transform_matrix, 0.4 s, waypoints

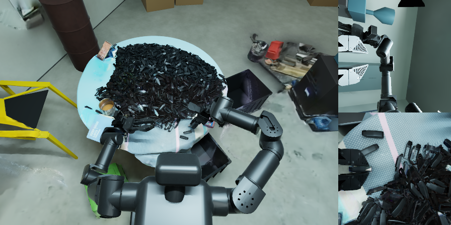R 508 -127 33, 10 33 -94, 96 -28 1, 15. L 410 120 211, -12 -91 40, -99 16 7, 25. Camera -117 29 1174, 53 0 -85, 3 -100 2
right matrix: 0.262 0.960 0.101 0.508 0.903 -0.280 0.326 -0.127 0.341 0.006 -0.940 0.033; gripper: 0.015
left matrix: 0.128 -0.985 -0.115 0.410 0.382 0.156 -0.911 0.120 0.915 0.073 0.396 0.211; gripper: 0.025

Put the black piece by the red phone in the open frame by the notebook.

right matrix: 0.253 0.960 0.120 0.508 0.874 -0.281 0.396 -0.125 0.414 0.005 -0.910 0.029; gripper: 0.000
left matrix: 0.127 -0.985 -0.116 0.410 0.381 0.157 -0.911 0.120 0.916 0.072 0.395 0.211; gripper: 0.026
